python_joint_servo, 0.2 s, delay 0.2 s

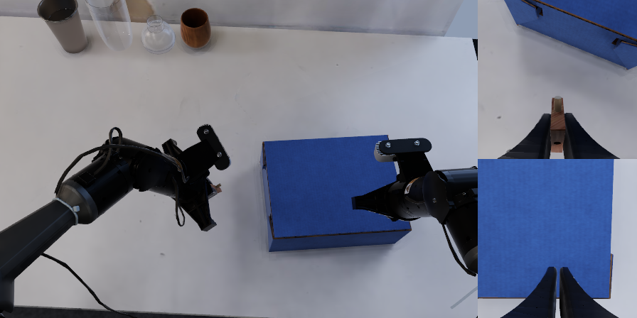R joints 1 75 -53 1 56 0, 272 -254 155, 28 3 -96, 11 -99 0, 2. L joints -36 88 -62 -20 45 38, 278 61 152, 21 -38 -90, -87 -49 0, 8. Camera -3 3 857, 44 1 -90, 5 -100 2
right.servo_j([0.013, 1.308, -0.918, 0.023, 0.976, -0.001])
right.gripper.move(0.002)
left.servo_j([-0.632, 1.536, -1.090, -0.341, 0.790, 0.662])
left.gripper.move(0.008)

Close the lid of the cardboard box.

right.servo_j([-0.324, 1.305, -0.934, 0.148, 0.991, -0.397])
left.gripper.move(0.002)
